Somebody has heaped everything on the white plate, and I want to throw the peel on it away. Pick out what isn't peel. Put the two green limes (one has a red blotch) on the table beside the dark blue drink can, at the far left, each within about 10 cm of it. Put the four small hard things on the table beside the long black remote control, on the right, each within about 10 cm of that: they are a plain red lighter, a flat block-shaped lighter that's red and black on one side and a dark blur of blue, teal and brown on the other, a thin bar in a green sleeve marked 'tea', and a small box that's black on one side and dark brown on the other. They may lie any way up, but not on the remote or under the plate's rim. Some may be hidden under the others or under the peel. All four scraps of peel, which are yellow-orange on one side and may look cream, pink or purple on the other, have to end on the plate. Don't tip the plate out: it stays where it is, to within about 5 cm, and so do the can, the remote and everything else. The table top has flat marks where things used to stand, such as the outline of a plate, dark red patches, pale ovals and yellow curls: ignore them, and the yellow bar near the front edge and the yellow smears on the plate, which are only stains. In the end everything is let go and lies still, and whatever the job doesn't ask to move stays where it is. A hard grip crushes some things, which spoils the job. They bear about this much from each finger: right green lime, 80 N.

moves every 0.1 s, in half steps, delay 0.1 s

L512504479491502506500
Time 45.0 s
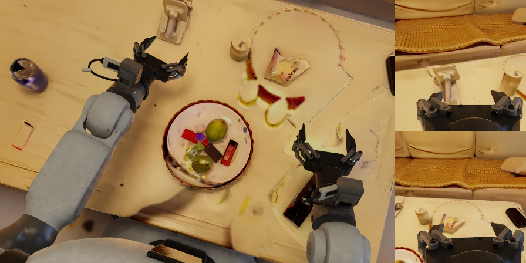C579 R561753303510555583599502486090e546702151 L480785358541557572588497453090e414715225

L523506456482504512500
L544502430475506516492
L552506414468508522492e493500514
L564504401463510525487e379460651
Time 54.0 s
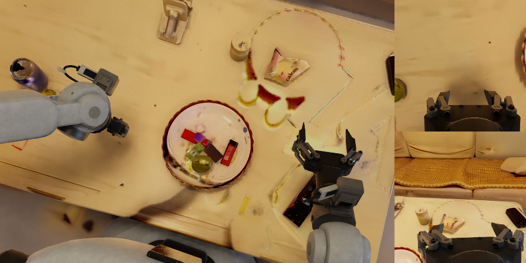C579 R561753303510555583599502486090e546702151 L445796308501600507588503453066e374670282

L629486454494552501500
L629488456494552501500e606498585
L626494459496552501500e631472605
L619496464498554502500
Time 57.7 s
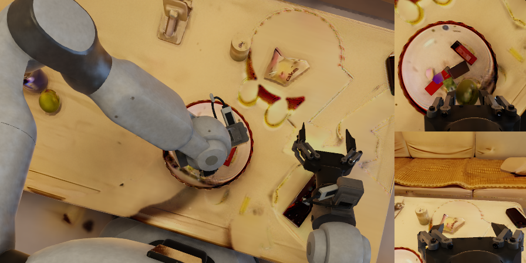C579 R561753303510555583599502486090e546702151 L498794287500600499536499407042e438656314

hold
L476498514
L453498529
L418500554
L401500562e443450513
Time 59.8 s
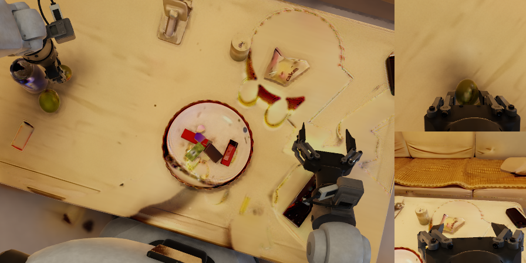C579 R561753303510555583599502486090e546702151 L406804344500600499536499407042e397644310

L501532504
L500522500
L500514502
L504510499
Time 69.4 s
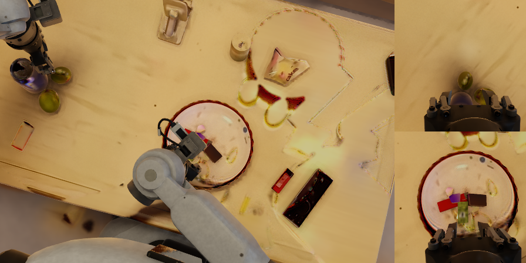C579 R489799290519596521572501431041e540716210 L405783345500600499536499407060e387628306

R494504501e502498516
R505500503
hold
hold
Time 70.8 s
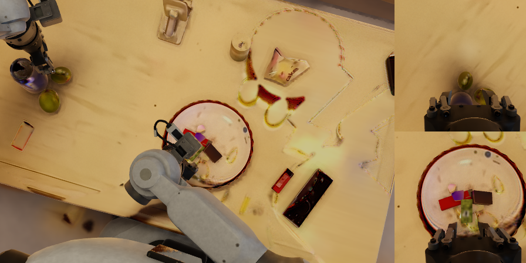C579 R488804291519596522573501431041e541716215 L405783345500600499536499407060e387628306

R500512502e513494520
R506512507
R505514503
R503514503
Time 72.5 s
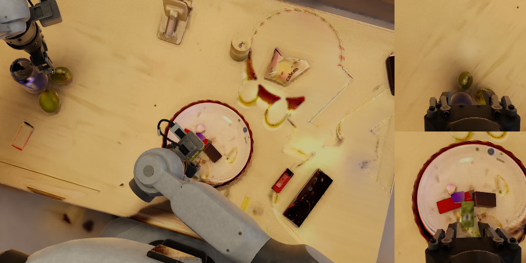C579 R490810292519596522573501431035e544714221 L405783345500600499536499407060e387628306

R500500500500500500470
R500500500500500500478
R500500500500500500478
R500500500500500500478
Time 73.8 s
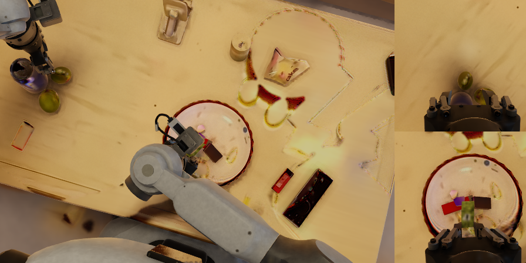C579 R489798292519596522573501431023e549712223 L405783345500600499536499407060e387628306

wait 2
R526500486496494501490
R550500474493488504490
R583500460491482504490
R598496453489476507490
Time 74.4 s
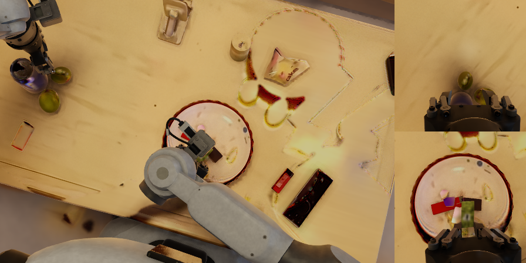C579 R496798288517597519577499436023e557711220 L405783345500600499536499407060e387628306

R611496446487474507490
R613494445487474507490
R615496445485474507490
R616498443485472506490
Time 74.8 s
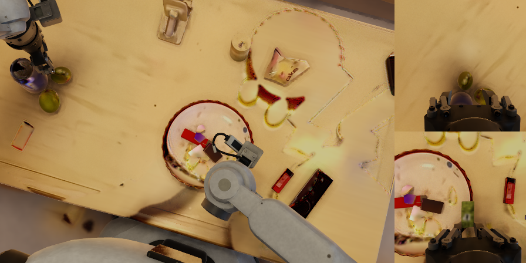C579 R519799275508599511588498452023e579702210 L405783345500600499536499407060e387628306

R617500446487472505490
R616504443485474506490
R620508440485474506490
R620510440485474506490
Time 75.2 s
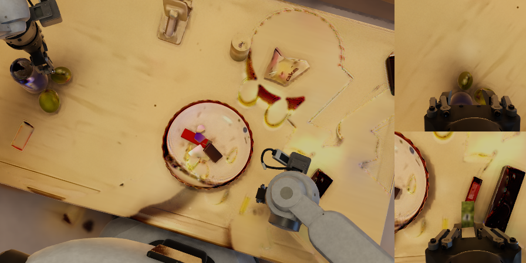C579 R542799263502600501596498471023e597687202 L405783345500600499536499407060e387628306

R623514439484472504490
R622516439484472504490
R603534450488482503490e536438521
R589552459492490500490
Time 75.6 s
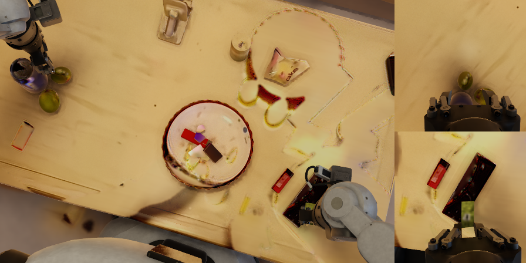C579 R564803251498600491600501490023e606674199 L405783345500600499536499407060e387628306

R551554474496494499490
R526546486
R500532500e497502533
R500522498e500494537
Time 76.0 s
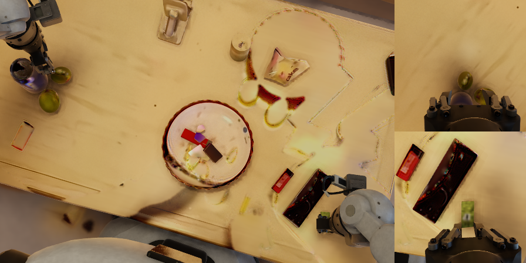C579 R573812247498599488600501494023e608672202 L405783345500600499536499407060e387628306

R504512501
R500508502
R498506500500500500520
R498504500500500500520e503486530
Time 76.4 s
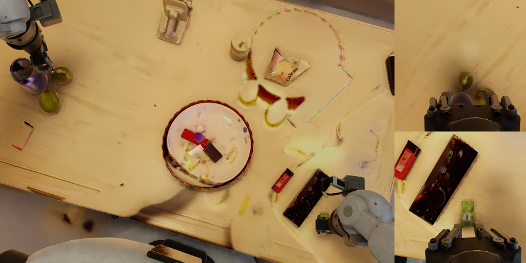C579 R574814247499599488600501494023e608671207 L405783345500600499536499407060e387628306

R496502501500500500518e505484530
R500500502500498500506
hold
hold
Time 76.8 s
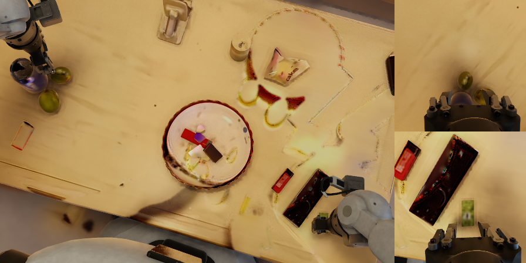C579 R573815247498599488600501494041e608669210 L405783345500600499536499407060e387628306

hold
hold
hold
hold
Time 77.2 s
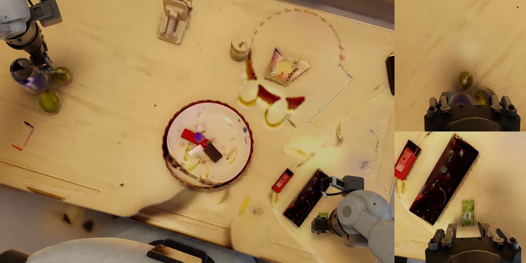C579 R573815247498599488600501494041e608669210 L405783345500600499536499407060e387628306

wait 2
R499472504
R500446508
R468436532511486504500
R434440550520472508500e513466511
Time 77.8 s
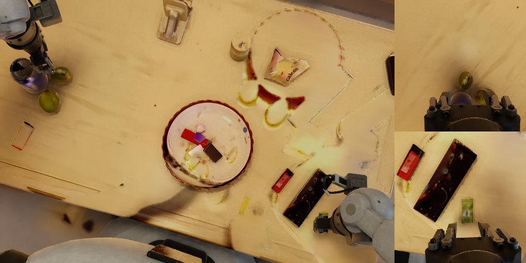C579 R573809248499599489600501496041e610666209 L405783345500600499536499407060e387628306

R399458560525464511500e503482532
R392474564525460511500
R381480564525460513500
R386480567527460510500
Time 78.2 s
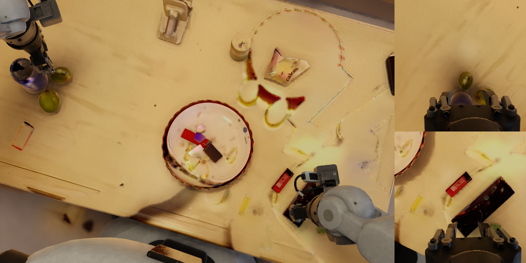C579 R554801261493600506597506521041e610664214 L405783345500600499536499407060e387628306

R386482565525460511500
R384482566525460511500
R390486568527460510500
R390490566527460510500e468516565
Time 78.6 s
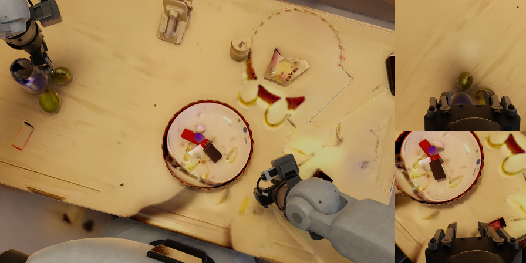C579 R531797276481596521586506550041e605668224 L405783345500600499536499407060e387628306

R400500564525464509500e462518566
R407506560522466507500
R435512546513480503500
R454514533504492501500
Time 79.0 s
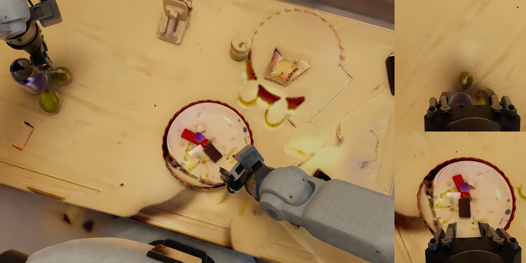C579 R510797288469590531571501570041e598672235 L405783345500600499536499407060e387628306

R479510517
R493504506
hold
hold
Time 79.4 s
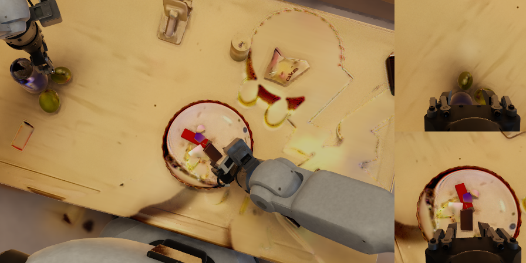C579 R506798292468589531569500572041e594674239 L405783345500600499536499407060e387628306

hold
R496520501
R493540504
R491542506
R494536508
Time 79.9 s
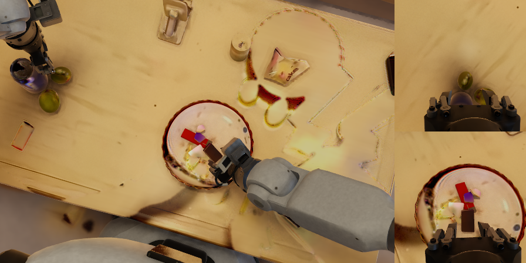C579 R505803292467589531570501572041e592677240 L405783345500600499536499407060e387628306

R495526507
R497518505
R498510502500500500460
R498504500500500500460
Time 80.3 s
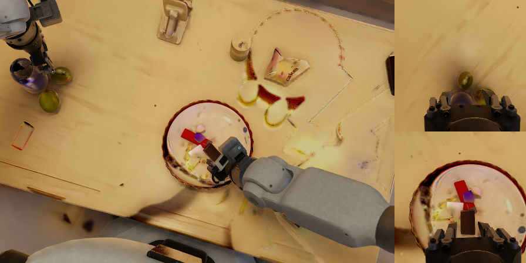C579 R504807294468589531570501572036e589679241 L405783345500600499536499407060e387628306

R500502500500500500469
R500500500500500500474
R500500500500500500474
R500500500502500500474
R500486500
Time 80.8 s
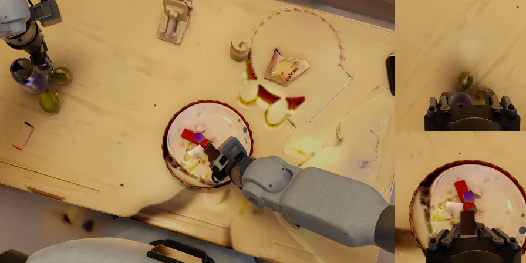C579 R503808294468589531570501572027e589679241 L405783345500600499536499407060e387628306

R500472498
R500454502
R501442504
R499444504
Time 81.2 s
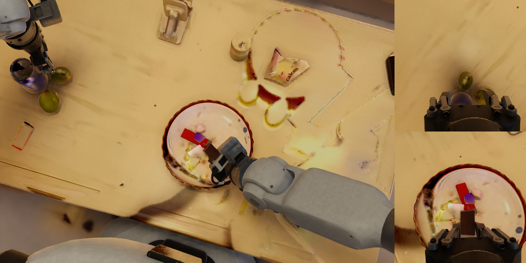C579 R504802293468589531570500572027e591677241 L405783345500600499536499407060e387628306

R498454502
R498474502
R500490502
R502496502
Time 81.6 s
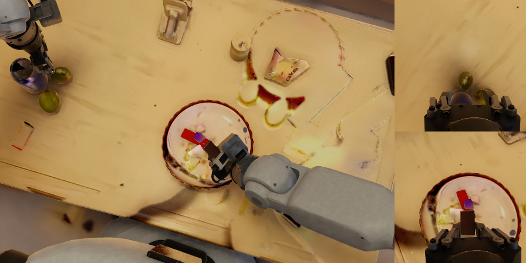C579 R503795293467589531570500572027e594673240 L405783345500600499536499407060e387628306

R502498502
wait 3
R528500489497494497490
R555500479496490493490
R593502468493484485490
R607502457490478484490
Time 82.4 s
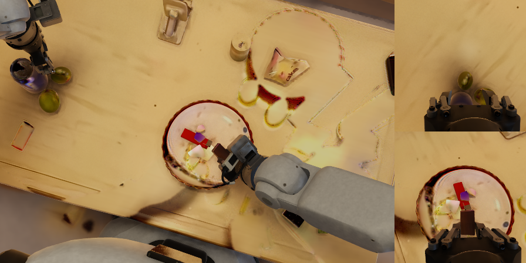C579 R511795290469591528566500575027e598669239 L405783345500600499536499407060e387628306

R624502457492478481490
R629506452489478480490
R628510450489476480490
R631512454490476482490
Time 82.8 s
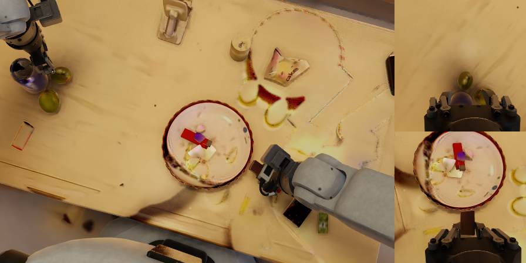C579 R535795281478596516552498585027e605657237 L405783345500600499536499407060e387628306

R633516453490478482490
R633516455489478480490
R630518452489476480490
R633520453489476480490
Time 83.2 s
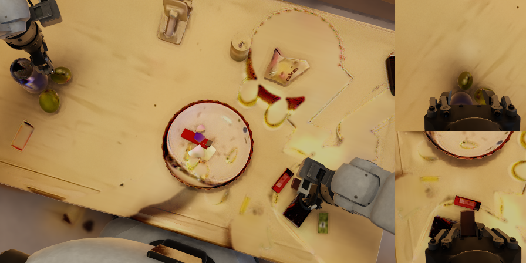C579 R561798271488599506537499593027e608649235 L405783345500600499536499407060e387628306

R615540457492482483490
R597556465495488487490
R556558475494492493490
R524550488
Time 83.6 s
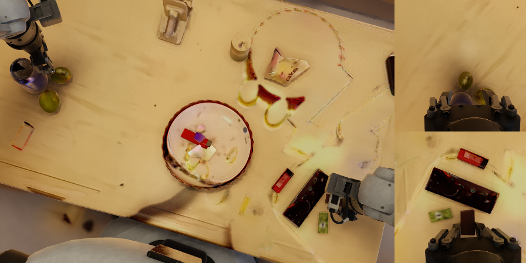C579 R581806264498600501526500597027e608649235 L405783345500600499536499407060e387628306

R506534499e491532498
R503524497e496524493
R502516498
R502512498
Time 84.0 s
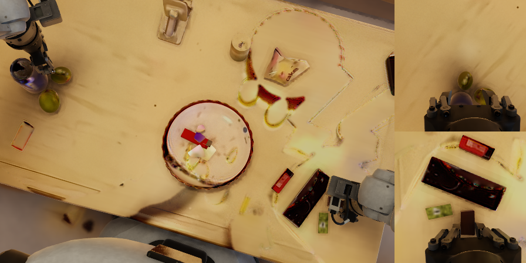C579 R583812263498600499525501597027e606654236 L405783345500600499536499407060e387628306

R498506500500500500520
R498502500500500500520
R498502498500500500518
R498502498500500500506
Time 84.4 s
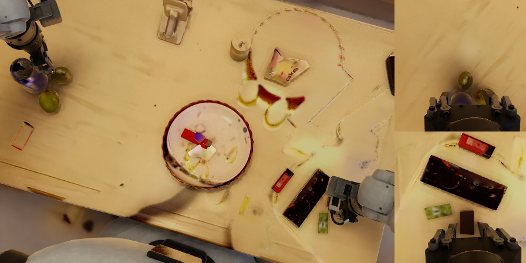C579 R583813264498600500525501597042e606655236 L405783345500600499536499407060e387628306

R497502497
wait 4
R500474500
R500450502
R473438516500502502500
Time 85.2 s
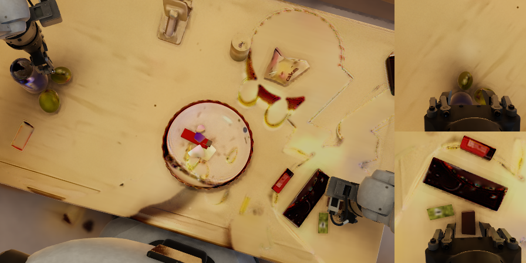C579 R583810263498600499525501597045e606653236 L405783345500600499536499407060e387628306

R440440524501504504500
R404458536503506505492
R389476544503506505492
R377486547502506508487
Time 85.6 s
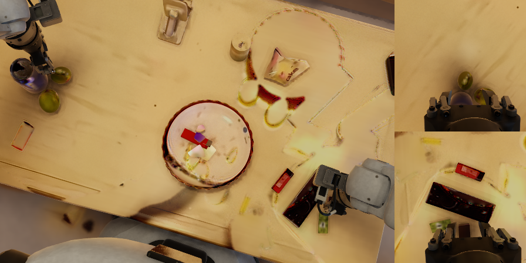C579 R570801269497600500529500596042e607649237 L405783345500600499536499407060e387628306

R381486546502506508491
R385486545503506505488
R383488545503506505492
R381488546501506506489
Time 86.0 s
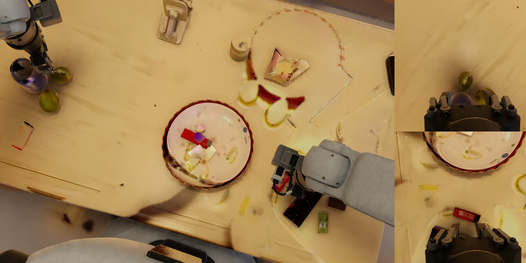C579 R547798278493600502534500594028e601654245 L405783345500600499536499407060e387628306

R384490547501506506492
R386494549503506505489e441524557
R388500546503508505492e433516565
R392502547503506503490
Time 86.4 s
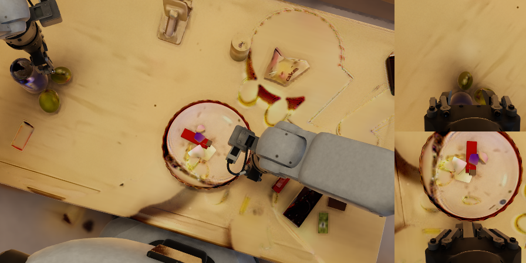C579 R522797287489599504539501592016e590661255 L405783345500600499536499407060e387628306

R394504549503506503494
R398506546503506503500
R407508542503506503500e424514546
R436514533
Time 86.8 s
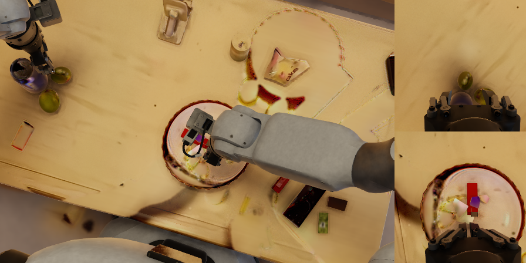C579 R500797296486599506543501590008e575665265 L405783345500600499536499407060e387628306

R458520524
R484516512
R497506503e486492511
R505502503e494486510
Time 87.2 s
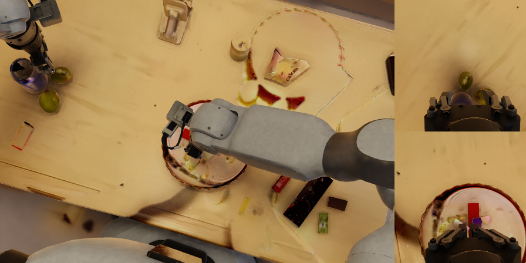C579 R492800299485599506544501590008e567667269 L405783345500600499536499407060e387628306

R505500505
R503500503
R503500503
hold
hold
